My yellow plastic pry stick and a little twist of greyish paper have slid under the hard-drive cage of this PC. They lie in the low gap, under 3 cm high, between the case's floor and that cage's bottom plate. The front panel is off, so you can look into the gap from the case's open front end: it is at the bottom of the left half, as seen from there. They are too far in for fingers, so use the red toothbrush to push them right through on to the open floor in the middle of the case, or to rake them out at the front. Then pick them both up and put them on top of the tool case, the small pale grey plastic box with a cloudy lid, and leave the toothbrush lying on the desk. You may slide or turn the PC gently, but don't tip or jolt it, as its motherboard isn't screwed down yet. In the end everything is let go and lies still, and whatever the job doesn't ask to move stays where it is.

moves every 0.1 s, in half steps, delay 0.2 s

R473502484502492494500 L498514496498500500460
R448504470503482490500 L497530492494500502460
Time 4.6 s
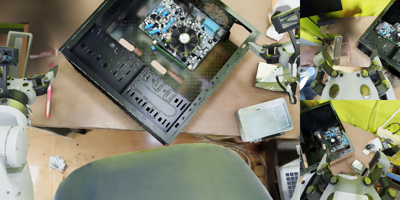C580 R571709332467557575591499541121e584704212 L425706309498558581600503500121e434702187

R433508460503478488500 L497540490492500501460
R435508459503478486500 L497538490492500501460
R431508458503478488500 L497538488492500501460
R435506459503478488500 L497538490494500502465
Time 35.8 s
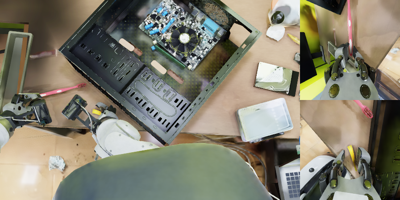C580 R456777290466584542562487578033e544704223 L410770302534566566517565426009e391681197

R502500502500500500488
R500500502500500500488
R500498502500500500490
R498498502500500500492
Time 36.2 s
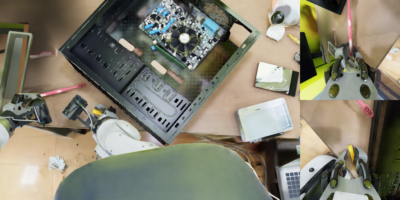C580 R457777290466584541562487578017e544704223 L410770302534566566517565426009e391681197

R498498500500500500493
R498498500500500500495
R498498500500500500495
R498498500500500500495
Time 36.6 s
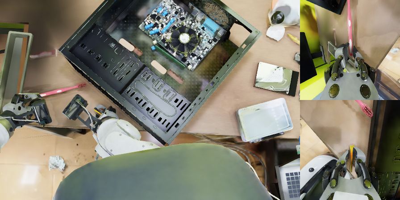C580 R457777290466584541562487578009e544704223 L410770302534566566517565426009e391681197

R496478498500500500504
R494458496
R490446499
R492446497
R494466500
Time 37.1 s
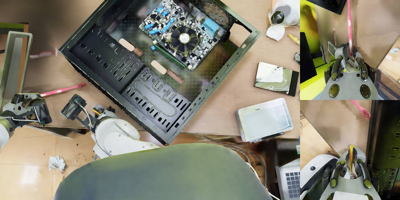C580 R457772289467585541562487578009e544704223 L410770302534566566517565426009e391681197

R496486500
hold
hold
R498496502
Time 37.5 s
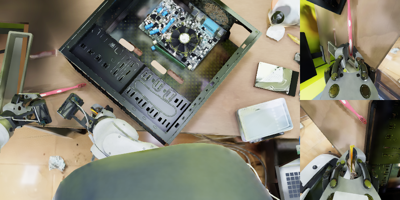C580 R456767289466585541562487578009e545704223 L410770302534566566517565426009e391681197

R498496502
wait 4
R500470498500496502500
R502440496500492502500
R500424496502492504500
R500448496502494502500
R500450494500494502500
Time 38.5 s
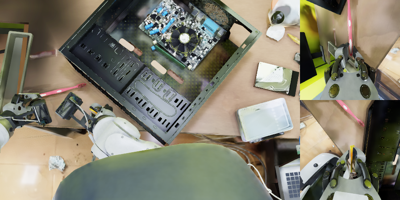C580 R456759288464584540559487580009e547705223 L410770302534566566517565426009e391681197

R504440494498492502500
R500424498500492504500
R502446502
R502446502502494504500 L519502508
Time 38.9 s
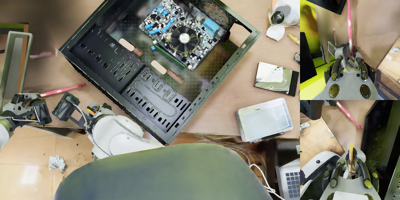C580 R457748286461584537555489583009e549705223 L410770302534566566517565426009e391681197

R504436498500492502500 L537502515500498502492
R502422502502492504500 L553500518
R498444502502494504500 L539498511
R502444500502494504500 L537500511500500502492
